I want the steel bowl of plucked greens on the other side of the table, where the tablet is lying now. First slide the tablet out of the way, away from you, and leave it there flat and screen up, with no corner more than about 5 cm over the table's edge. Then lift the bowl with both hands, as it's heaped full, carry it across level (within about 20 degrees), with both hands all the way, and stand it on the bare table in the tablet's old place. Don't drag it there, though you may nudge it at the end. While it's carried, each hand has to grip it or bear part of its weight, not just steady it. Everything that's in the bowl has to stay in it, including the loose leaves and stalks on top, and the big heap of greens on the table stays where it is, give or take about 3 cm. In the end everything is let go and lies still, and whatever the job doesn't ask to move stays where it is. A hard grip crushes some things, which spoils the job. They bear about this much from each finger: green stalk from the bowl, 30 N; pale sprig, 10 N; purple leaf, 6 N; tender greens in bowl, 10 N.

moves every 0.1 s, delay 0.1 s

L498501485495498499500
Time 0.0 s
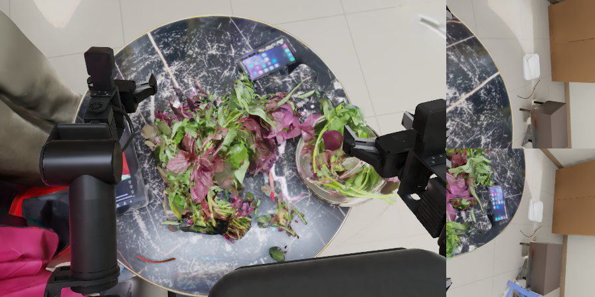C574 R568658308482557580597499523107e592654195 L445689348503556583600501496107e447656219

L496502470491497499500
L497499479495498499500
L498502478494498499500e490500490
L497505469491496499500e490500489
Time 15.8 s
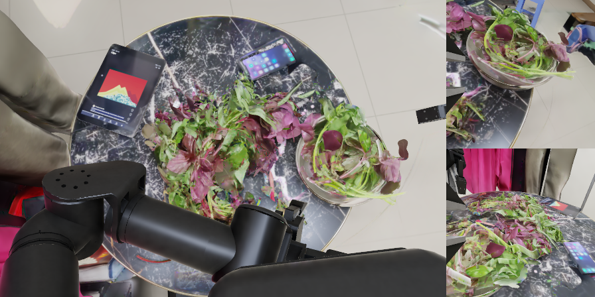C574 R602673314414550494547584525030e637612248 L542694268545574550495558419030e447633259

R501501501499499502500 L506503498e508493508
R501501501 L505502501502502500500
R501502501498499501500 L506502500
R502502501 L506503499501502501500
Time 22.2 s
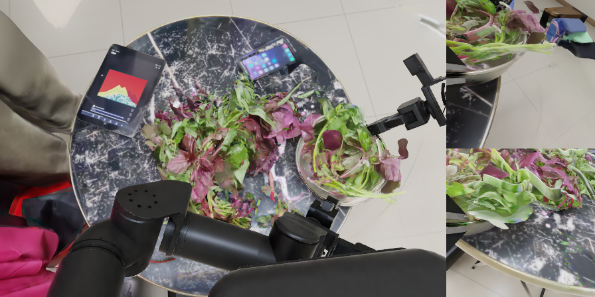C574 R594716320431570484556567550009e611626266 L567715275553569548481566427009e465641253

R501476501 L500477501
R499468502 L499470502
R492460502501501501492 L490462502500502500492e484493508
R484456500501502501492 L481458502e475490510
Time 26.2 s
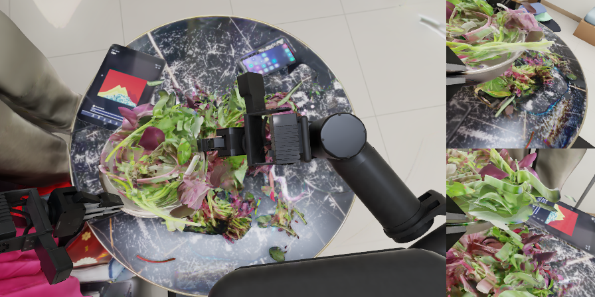C574 R486688302431571513572566523008e587651245 L444686271569569522453566442008e387590208

R465497496500503502493e484501504 L461502503500503501492
R465500496500503501493e485499506 L461505503500503501492
R466501497501503500492 L462507503500503501492
R466503496500503501492 L462508502500503502492e504505517
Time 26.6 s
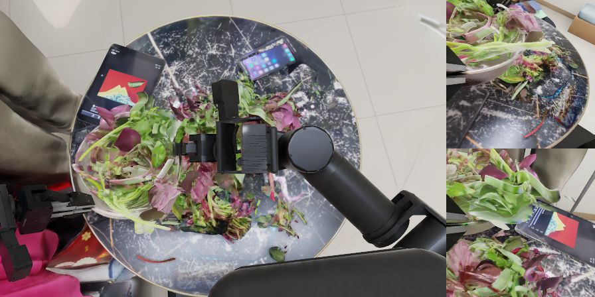C574 R473689300431570517572566519008e580652245 L429687271571568519450567445008e387590214

R466506495500503501493 L463511502500503502492e505508519
R467509495500503501493e484497506 L464515501499502501492
R469510495500503501493e486495509 L466516500499502501492
R472513497501502501493 L469520502499502501492
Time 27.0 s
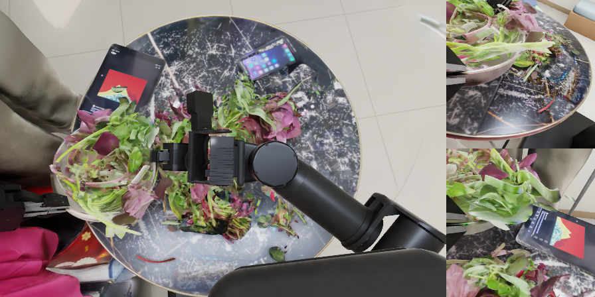C574 R460693297432571520573566515008e571652244 L414691271571569515447567447008e390592223

R474517497500502501493 L472524501499502501492
R478518497500502500493 L476523500
R485510498e493494510 L484516499499501502492
R491509499 L491515499
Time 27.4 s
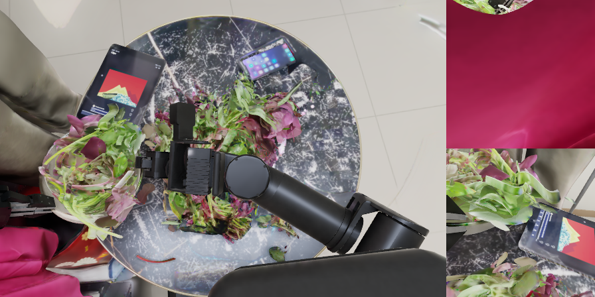C574 R451701296433571522574566513007e565651246 L404699271572569513446566448008e395599234

R494511501 L494516501
R494511500500501501493 L494516500
R495508500 L495514499
R495505500 L496511500500501501492
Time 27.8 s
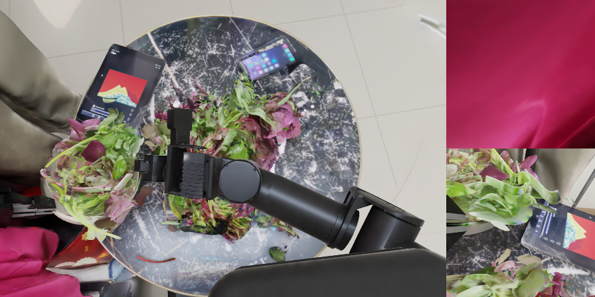C574 R450706296433571523574566512007e563650248 L403704271571569513445566448008e398605238

R496503501 L497509500
R497503501 L497508500
R497502501 L498507500
R497502501 L498507500
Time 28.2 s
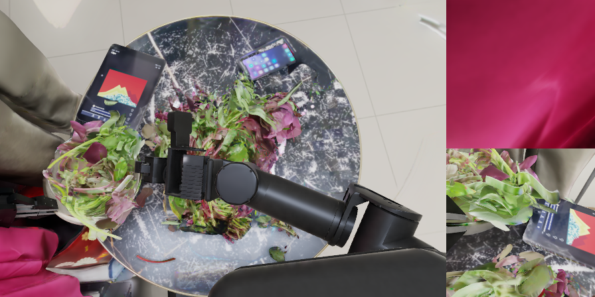C574 R450710295433571523574566512007e563649250 L402708271571569512445566449008e401609240

R497502501 L498507500
R497499501e501495508 L498505500
R497497501e501496507 L498502500
R497495503 L498500501
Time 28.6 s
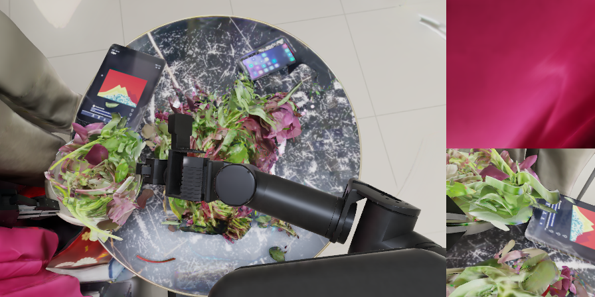C574 R450712295433571523574566512007e563648251 L402710271571569512445566448008e403612241

R497495502 L498500501
R497495502 L498500501
R497496502 L498500501
R498496501 L498500500
R498497501
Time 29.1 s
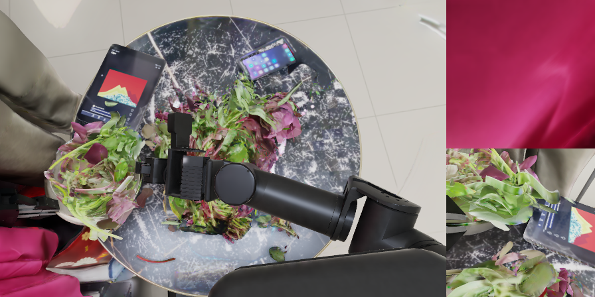C574 R449711296433571523574566512007e563648252 L402710271571569512445566449008e403612241

R498497501
R499498501
R499498500
R499501500 L499502500
R499504500 L500505500
R500507500 L501507499
R501508500 L501508499
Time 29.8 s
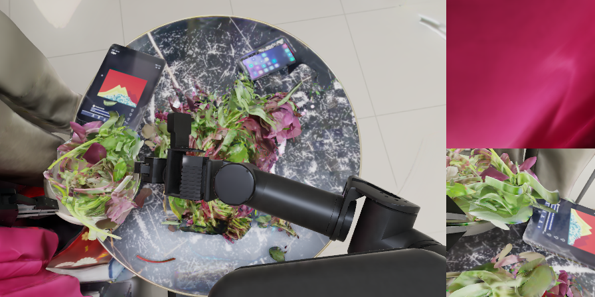C574 R449711296432570523573567512008e563647252 L401711271571570512444565449008e404613241

R501508500 L502508499
R501507500 L502507499
R501506500 L502505499
R501506500 L502506499
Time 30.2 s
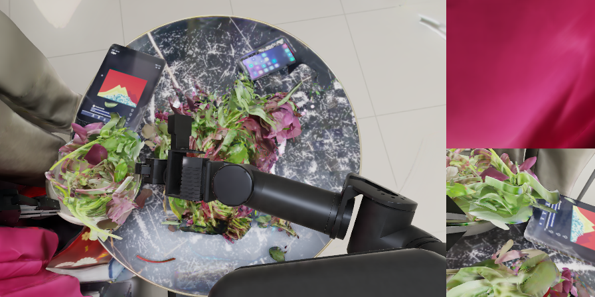C574 R449714296432570523573567512008e562647253 L401713271571570512444565449008e407618242

R501506500 L502505499
R502506500 L502505499
R501505500 L502504499
R501505500 L502504498
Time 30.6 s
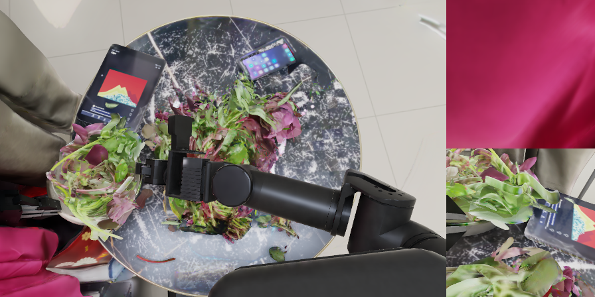C574 R448715296432570523573567512008e562646255 L401714271571570513444566449008e410621243

R502505499 L503504498
R500500500500500500493 L500500500500500500493
hold
hold
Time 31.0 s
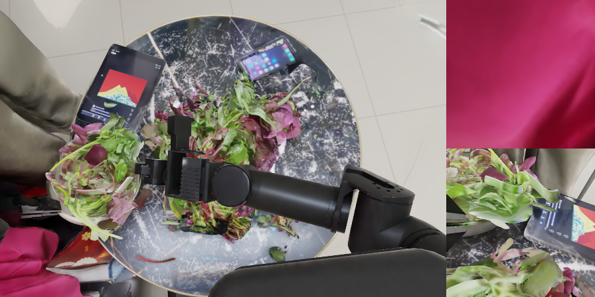C574 R448715296432569523573567513008e561645256 L401715271570570513444565449008e411623243

hold
hold
hold
R501503500 L501502500
R501504500 L501503500
